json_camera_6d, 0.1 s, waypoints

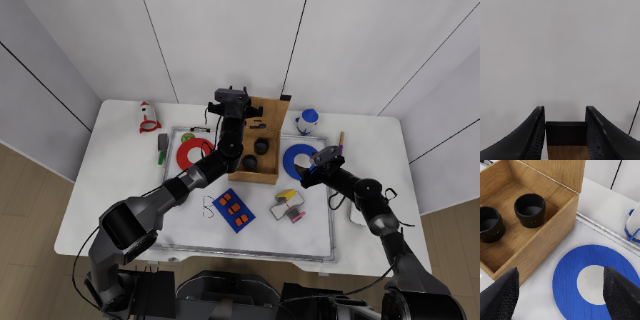R 200 6 781, -44 -35 83, 83 -50 23, 64. L -6 -191 721, 9 -82 56, 100 9 -2, 30. Camera 876, 1 -40 -92
{"right": {"position": [0.200, 0.006, 0.781], "rotation": [-0.339, -0.791, -0.509, 0.833, -0.504, 0.229], "gripper": 0.064}, "left": {"position": [-0.006, -0.191, 0.721], "rotation": [0.032, -0.563, -0.826, 0.996, 0.090, -0.023], "gripper": 0.030}}

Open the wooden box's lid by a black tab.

{"right": {"position": [0.195, 0.005, 0.777], "rotation": [-0.339, -0.782, -0.524, 0.819, -0.519, 0.244], "gripper": 0.063}, "left": {"position": [-0.002, -0.223, 0.744], "rotation": [0.034, -0.560, -0.828, 0.994, 0.101, -0.028], "gripper": 0.024}}
